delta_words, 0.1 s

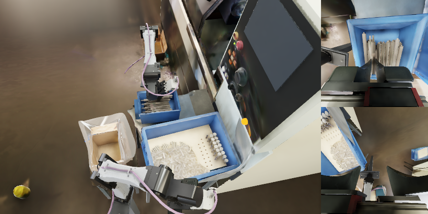R 76 913 153, 45 89 -7, -12 -1 -99, 87. L -5 1123 770, 44 89 9, 11 4 -99, 12. Camera 1223, 0 85 53, 100 0 0

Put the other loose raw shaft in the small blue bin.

R right 0 L right 3 up 4 near 2 tipnear 1 tipright 2 close 12
